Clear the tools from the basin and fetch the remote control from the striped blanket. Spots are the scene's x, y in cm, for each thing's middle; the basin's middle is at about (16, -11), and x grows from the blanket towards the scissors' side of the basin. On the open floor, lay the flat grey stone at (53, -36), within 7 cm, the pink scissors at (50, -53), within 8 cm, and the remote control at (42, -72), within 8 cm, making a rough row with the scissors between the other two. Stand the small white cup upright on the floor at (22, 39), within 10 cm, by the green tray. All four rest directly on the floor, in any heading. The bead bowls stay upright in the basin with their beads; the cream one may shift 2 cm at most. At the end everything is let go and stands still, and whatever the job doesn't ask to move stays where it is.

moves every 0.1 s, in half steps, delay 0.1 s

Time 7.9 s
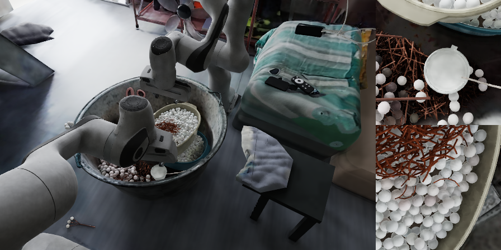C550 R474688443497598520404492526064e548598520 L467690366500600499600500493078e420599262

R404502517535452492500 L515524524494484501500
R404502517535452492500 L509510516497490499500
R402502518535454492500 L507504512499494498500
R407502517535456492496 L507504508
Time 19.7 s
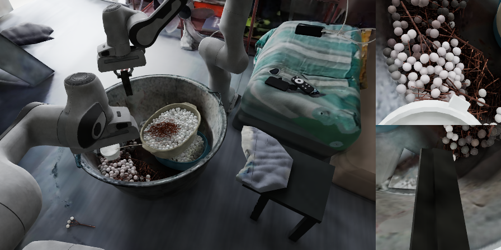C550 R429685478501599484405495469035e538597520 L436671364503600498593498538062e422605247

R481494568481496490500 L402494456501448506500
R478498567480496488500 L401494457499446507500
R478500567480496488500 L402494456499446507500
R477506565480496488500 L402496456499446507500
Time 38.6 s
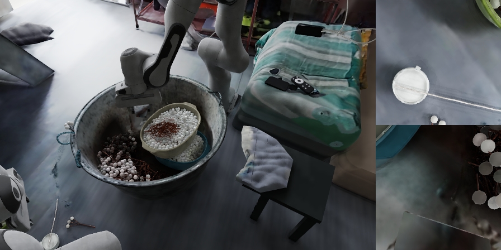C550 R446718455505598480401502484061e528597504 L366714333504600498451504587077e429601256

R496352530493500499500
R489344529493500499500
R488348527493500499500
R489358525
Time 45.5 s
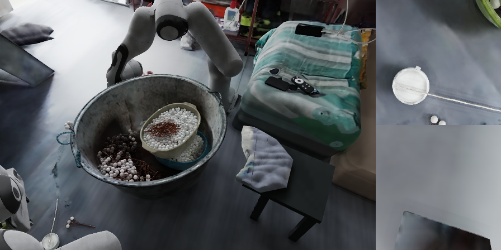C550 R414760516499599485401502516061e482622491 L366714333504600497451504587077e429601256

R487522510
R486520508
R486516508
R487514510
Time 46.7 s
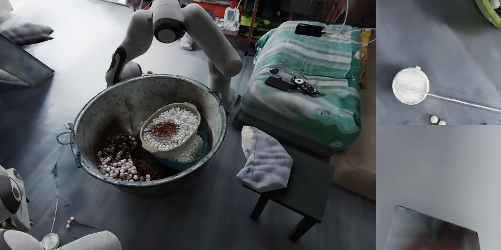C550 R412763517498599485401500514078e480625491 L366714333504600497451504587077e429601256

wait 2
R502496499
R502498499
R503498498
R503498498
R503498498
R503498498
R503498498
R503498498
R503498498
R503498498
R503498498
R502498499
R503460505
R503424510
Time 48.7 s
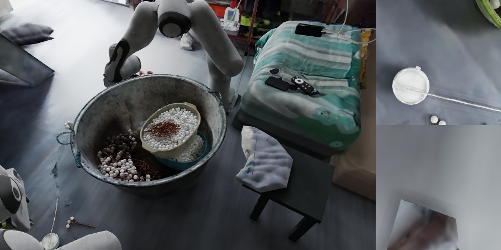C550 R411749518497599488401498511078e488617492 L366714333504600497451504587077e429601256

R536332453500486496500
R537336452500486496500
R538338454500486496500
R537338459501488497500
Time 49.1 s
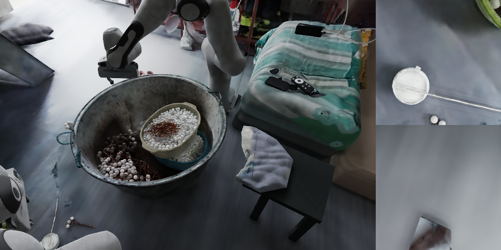C550 R412722510498599489400498501078e507604498 L366714333504600497451504587077e429601256

R540344462501488497500
R544348460502488499500
R549370461503488498500
R552390462503490498500
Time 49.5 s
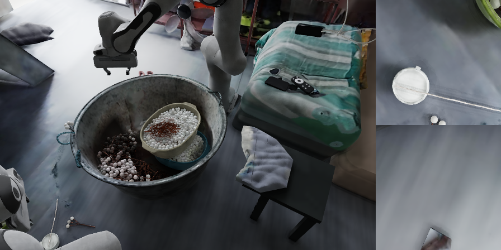C550 R415703503499599489400498494078e522598506 L366714333504600497451504587077e429601256

R565404452505490497500
R578414443506492499500
R583430440506494499500
R585446443506496499500
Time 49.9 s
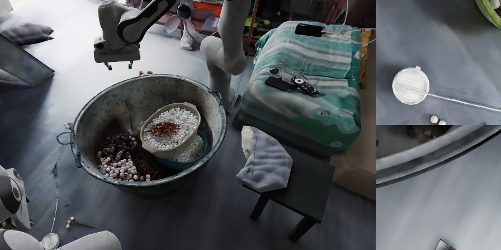C550 R424687492500599490401498486078e535597515 L366714333504600497451504587077e429601256

R584458453506496499500
R582470459507498501500
R582476459507498501500
R582480459507498501500
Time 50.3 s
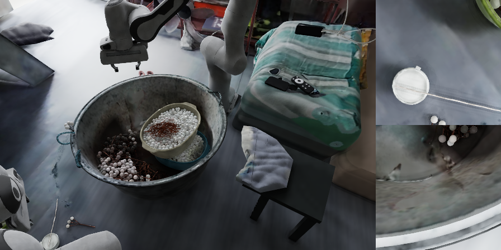C550 R435683481500600490402499482078e545598520 L366714333504600497451504587077e429601256

R582482459507498501500
R581482457507498501500
R578482459507500501500
R578480459507500501500
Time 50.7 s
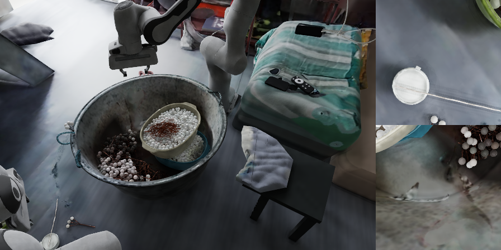C550 R445681473501600491402499478078e551599524 L366714333504600497451504587077e429601256

R578480459508500502500
R576482460506500503500
R577482457505500502500
R577482457505500502500
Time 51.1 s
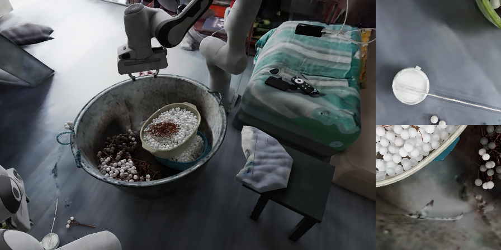C550 R457679462500600493403499475078e556601528 L366714333504600497451504587077e429601256

R577482457504500500500
R579482456504500500500
R579482456504500500500
R577482457504500500500
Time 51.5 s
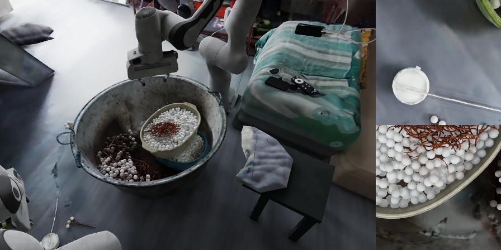C550 R468677453500600494404499471078e560603531 L366714333504600497451504587077e429601256

R580482458504500500500
R581482460504500500500
R580482463504500500500
R581482464504500500500
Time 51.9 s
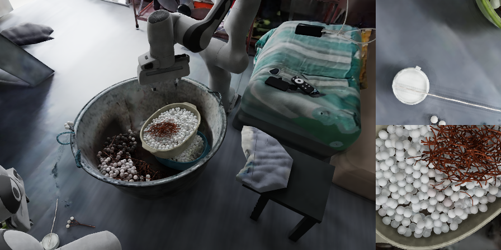C550 R479676445501600495405499468078e561604533 L366714333504600497451504587077e429601256

R582482466504500500500
R581484469504500500500
R584484470504500503500
R585484471504500503500
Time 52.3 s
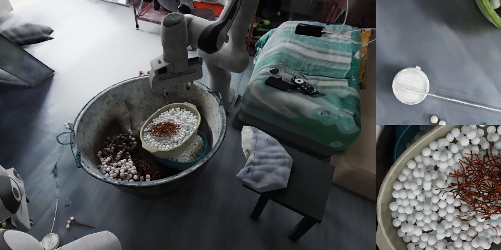C550 R493674437501600496407499464078e562605536 L366714333504600497451504587077e429601256

R584484474505500502500
R586486477
R587486479504502500500
R585486480
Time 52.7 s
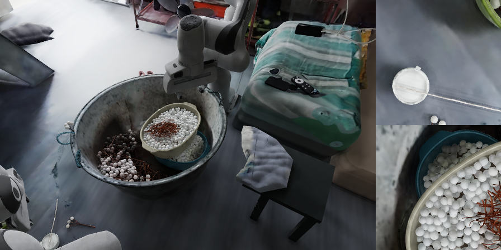C550 R504673432501600496408499462078e563606538 L366714333504600497451504587077e429601256

R587484484503502501500
R590484484504502503500
R589482487
R591482491504502503500
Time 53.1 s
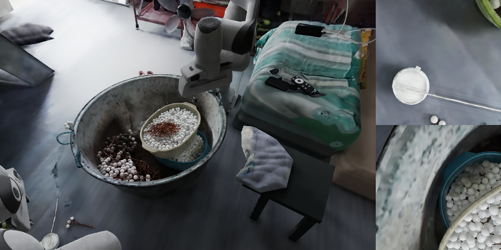C550 R520672427501600497409499459078e563608540 L366714333504600497451504587077e429601256

R590482493505502502500
R588482494505502502500
R590482498505502502500
R591482500503502501500
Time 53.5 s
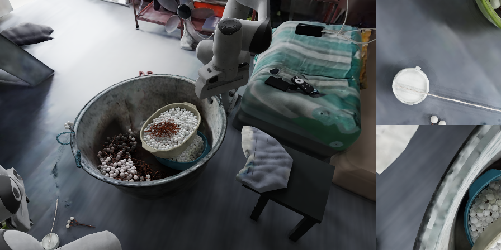C550 R534671425501600498410500457078e562609543 L366714333504600497451504587077e429601256

R591480502503502501500
R591480507504502503500
R593482510504500503500
R591482511
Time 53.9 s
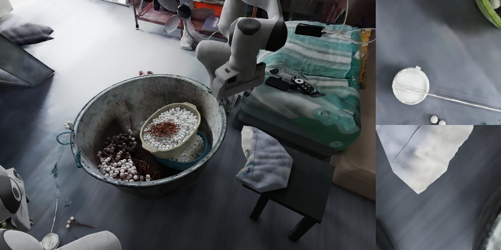C550 R547671424501600498410500456078e562610545 L366714333504600497451504587077e429601256

R591484516504500503500
R590484521
R589484524505502502500
R588484531
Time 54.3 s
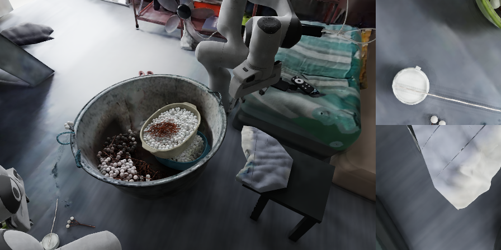C550 R563670426501600498412500453078e561611547 L366714333504600497451504587077e429601256

R588484536504502503500
R587486537
R583486543
R582488548
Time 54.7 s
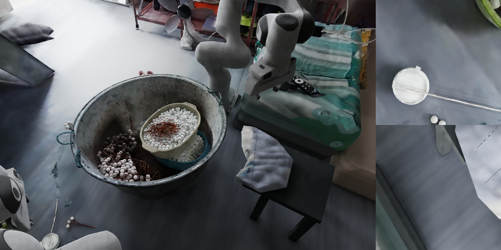C550 R577670431501600499413501452078e559613550 L366714333504600497451504587077e429601256

R579488552502504503500
R576488558502504503500
R573488562502506503500
R570488564502506503500
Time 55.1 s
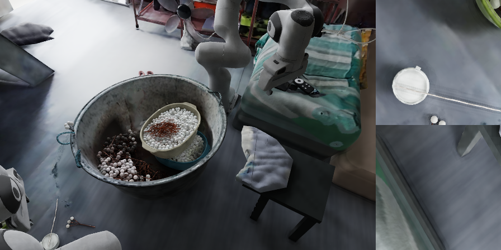C550 R590670438501600500413501451078e558616555 L366714333504600497451504587077e429601256

R567490568502506503500
R565492572502506503500
R561492573502506503500
R559492577500506504500
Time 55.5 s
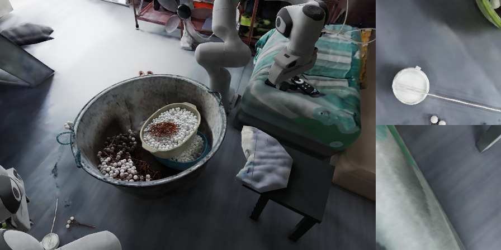C550 R599670447501600500413501451078e556619559 L366714333504600497451504587077e429601256

R558492580499506503500
R558492580499506503500
R556492581500506504500
R556494581500506504500
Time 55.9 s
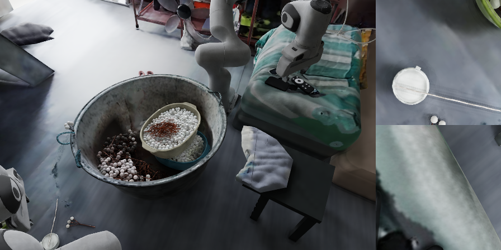C550 R610671459502600500413502451078e552623564 L366714333504600497451504587077e429601256

R553494576500506504500
R537492555500506504500
R532492549500506504500
R529492544500506504500
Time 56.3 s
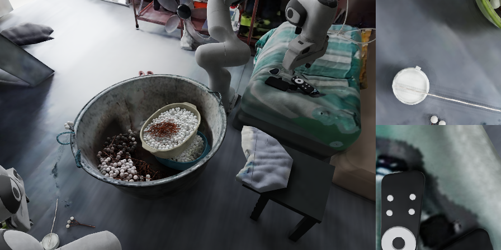C550 R617671468501600500413501451078e549626567 L366714333504600497451504587077e429601256

R528494542502506503500
R527494540502506503500
R517492530500506504500
R514492524500504504500
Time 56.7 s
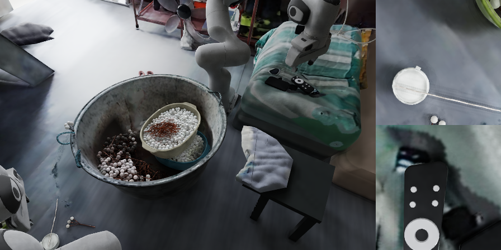C550 R621671473501600500413501451078e548627568 L366714333504600497451504587077e429601256

R511492524
R512492525
R512492525502506503500
R514492524499506503500
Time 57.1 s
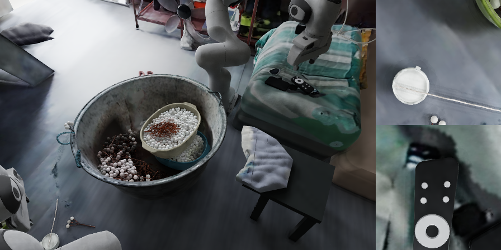C550 R623671475501600500413501451078e548627568 L366714333504600497451504587077e429601256

R514492524499506503500
R510492522500506504500
R505494518500506504500
R502492512500504504500
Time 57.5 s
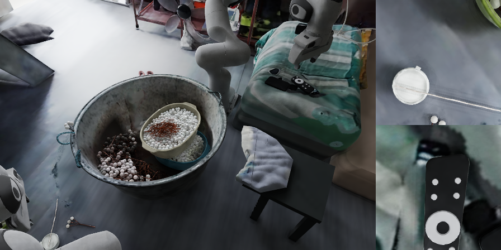C550 R625671477501600500413501451078e547628569 L366714333504600497451504587077e429601256

R501492511
R500492509
R499492510
R499494507
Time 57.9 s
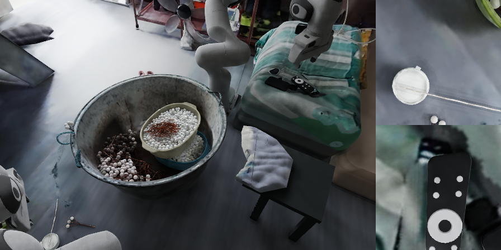C550 R625671478501600501412501452078e547628569 L366714333504600497451504587077e429601256

R497496504
R498498501
hold
R498500497
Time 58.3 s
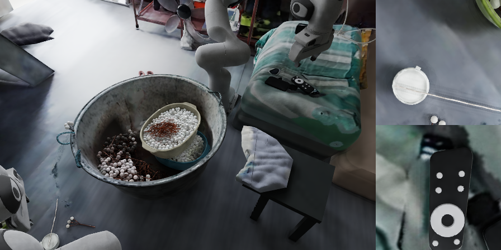C550 R625670479500600500412500453078e547628569 L366714333504600497451504587077e429601256

R497500495
R497500495
R497500495
R498500497
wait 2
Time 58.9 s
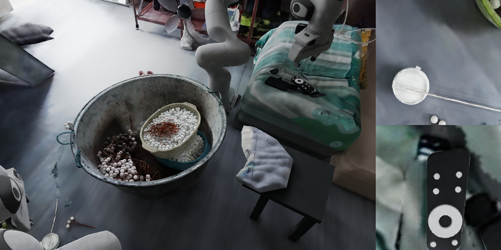C550 R625670478500600500412500453078e548628569 L366714333504600497451504587077e429601256

hold
R506524483500502500500
R511548466500504500500
R512550464
R517564456503506496500
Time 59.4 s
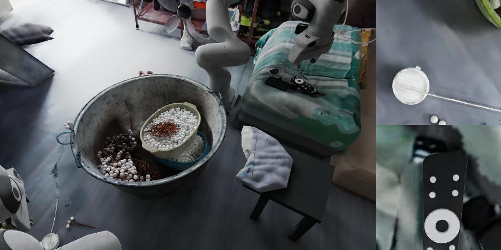C550 R625673477497600499411497455078e550628569 L366714333504600497451504587077e429601256

R519568455503506494500
R520570457504504491500
R517554470504502491500
R514544481504500491500
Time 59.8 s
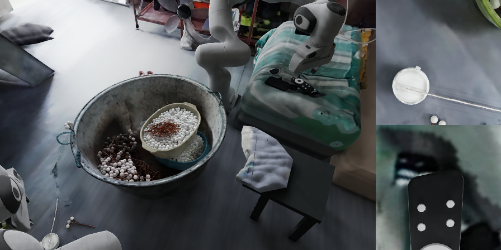C550 R626682470496600499409496458078e555627567 L366714333504600497451504587077e429601256

R513538486504498491500
R511538491502498492500
R510540492502498492500
R509534495502498492500
